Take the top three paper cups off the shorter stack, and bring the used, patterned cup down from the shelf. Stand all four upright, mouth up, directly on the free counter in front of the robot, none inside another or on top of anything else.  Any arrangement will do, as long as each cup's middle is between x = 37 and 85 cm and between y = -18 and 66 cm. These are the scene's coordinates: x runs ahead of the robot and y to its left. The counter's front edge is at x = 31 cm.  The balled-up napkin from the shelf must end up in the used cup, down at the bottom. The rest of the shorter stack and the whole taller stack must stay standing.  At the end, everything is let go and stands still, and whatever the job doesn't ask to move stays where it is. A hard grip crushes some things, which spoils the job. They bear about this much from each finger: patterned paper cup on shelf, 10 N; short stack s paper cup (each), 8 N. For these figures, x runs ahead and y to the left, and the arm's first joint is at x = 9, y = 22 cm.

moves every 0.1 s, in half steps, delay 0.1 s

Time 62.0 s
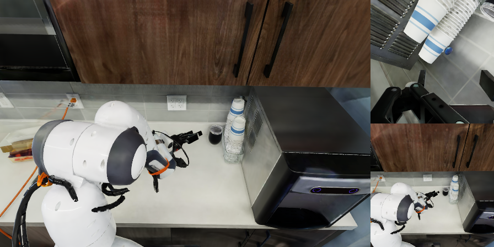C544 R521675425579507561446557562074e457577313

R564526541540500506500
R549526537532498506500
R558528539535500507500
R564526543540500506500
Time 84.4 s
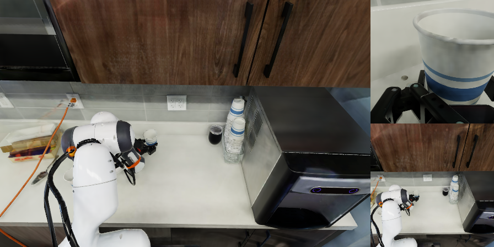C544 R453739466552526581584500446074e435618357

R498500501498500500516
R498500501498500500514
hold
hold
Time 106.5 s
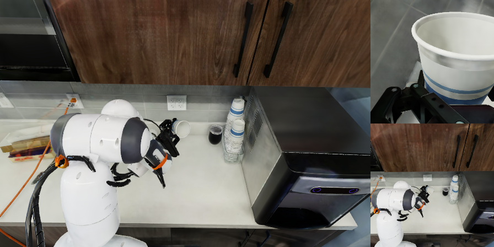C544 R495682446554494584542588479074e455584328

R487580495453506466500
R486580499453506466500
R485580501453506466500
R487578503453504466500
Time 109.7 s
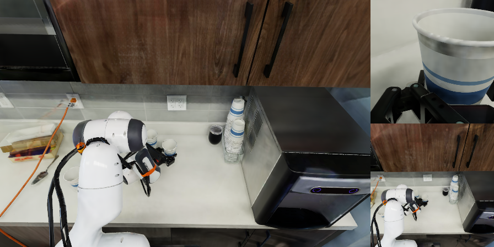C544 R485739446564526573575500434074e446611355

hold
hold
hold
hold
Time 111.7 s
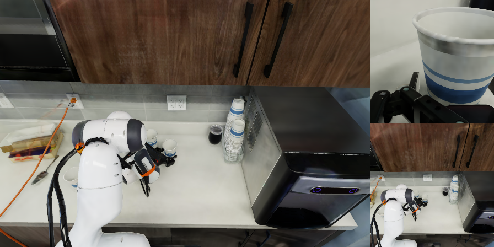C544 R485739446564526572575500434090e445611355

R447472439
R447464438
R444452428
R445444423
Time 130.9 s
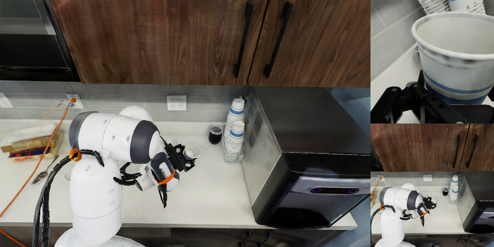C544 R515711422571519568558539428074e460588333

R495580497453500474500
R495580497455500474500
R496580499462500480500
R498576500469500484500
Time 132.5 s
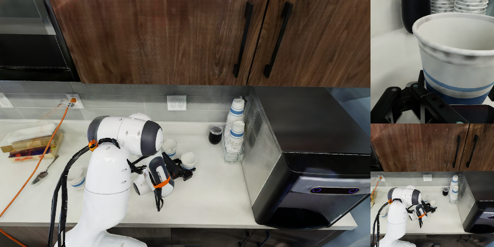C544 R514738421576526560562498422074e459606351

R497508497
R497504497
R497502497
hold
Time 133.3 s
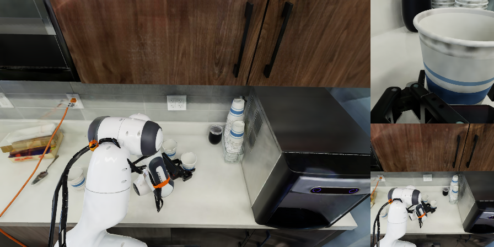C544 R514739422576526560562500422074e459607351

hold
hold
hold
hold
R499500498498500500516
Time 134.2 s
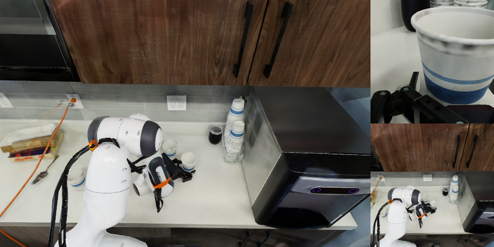C544 R514739421576526560562500421090e459607351

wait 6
R493494496
R484492490
R462482472
R443474455
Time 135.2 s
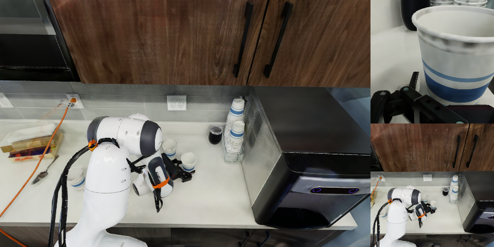C544 R513740420576526559562500421090e458606351

R428462443
R423452438
R439454448
R445434449
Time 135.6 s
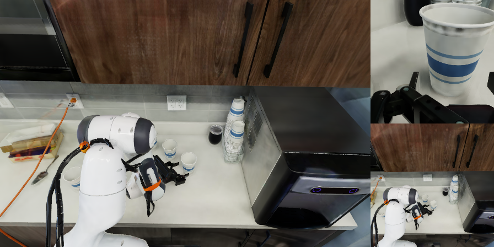C544 R503737414576528559562499421090e454602348

R448418452
R451390455
R453368457
R464372464
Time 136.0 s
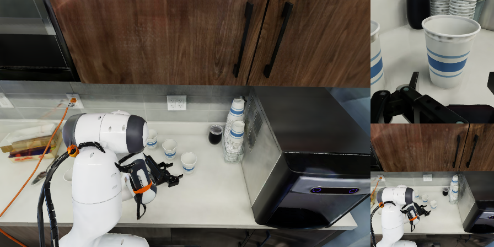C544 R496729408576528559561499421090e450594341

R471388468
R483424477
R492456484
R496478491
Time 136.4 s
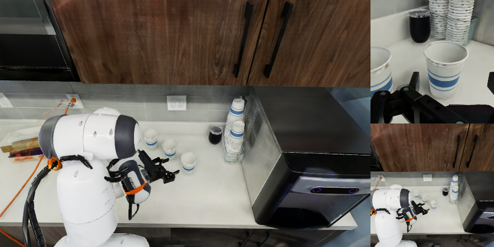C544 R492715404576527559561500421090e449584328

R497490495
R496494499
R498492501
R498492501
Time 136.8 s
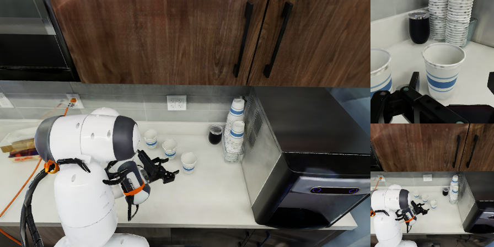C544 R492714403576527559562500421090e449583326

R500492500
R502494499
R504494499
R507496498
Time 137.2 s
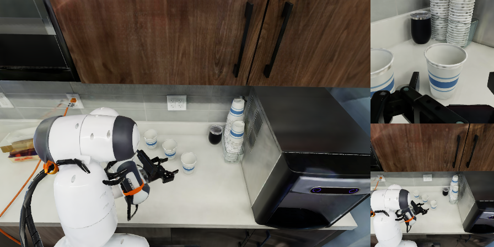C544 R491713403576527560562500422090e449582326

R504498499
hold
hold
hold
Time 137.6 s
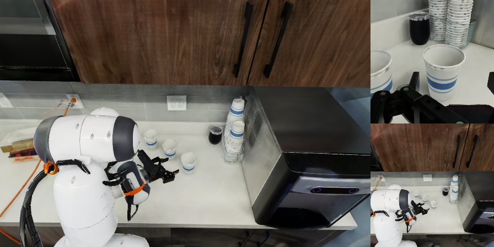C544 R491713403576526559562500421090e449582325

hold
hold
hold
hold
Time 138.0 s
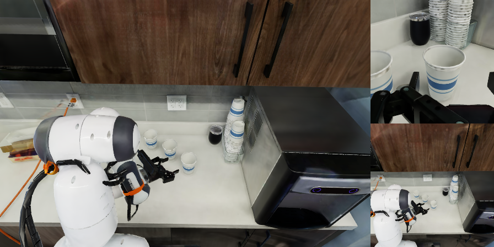C544 R491713403576526560562499421090e449582325

hold
hold
hold
hold
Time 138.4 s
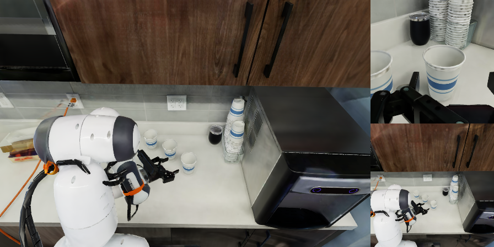C544 R491713403576526560562499421090e449582325

hold
hold
hold
hold
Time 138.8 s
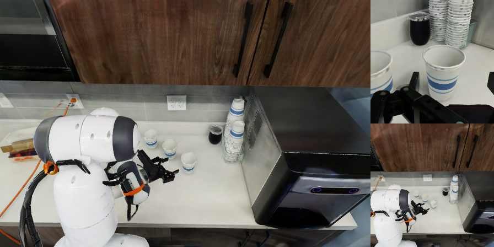C544 R491713403576526560562499421090e449582325

done
